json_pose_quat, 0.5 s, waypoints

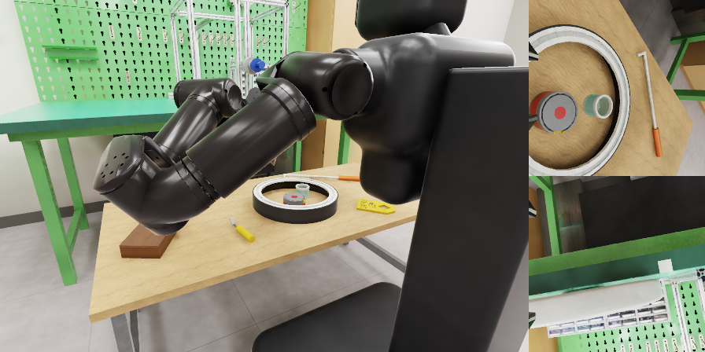R 605 -400 -19, 100 -2 -9, 9 -18 98, 75. L 364 138 -104, 48 -62 -62, -79 -61 0, 43. Camera -348 493 120, 85 -42 -33, -44 -90 0
{"right": {"position": [0.605, -0.400, -0.019], "rotation": [0.436, 0.570, 0.471, 0.512], "gripper": 0.075}, "left": {"position": [0.364, 0.138, -0.104], "rotation": [0.193, 0.808, -0.395, 0.393], "gripper": 0.043}}

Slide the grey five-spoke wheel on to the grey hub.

{"right": {"position": [0.632, -0.394, 0.024], "rotation": [0.532, 0.537, 0.462, 0.463]}, "left": {"gripper": 0.042}}
